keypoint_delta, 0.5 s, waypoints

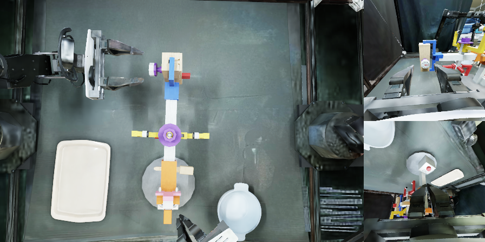R 27 545 -189, -33 87 37, -78 -3 -62, 0. L -70 530 160, 100 -8 -2, -2 -1 -100, 55. Camera 699, 5 100 7, 100 -5 0

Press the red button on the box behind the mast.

R481535499499499505500500504 L500505497499500492501503500
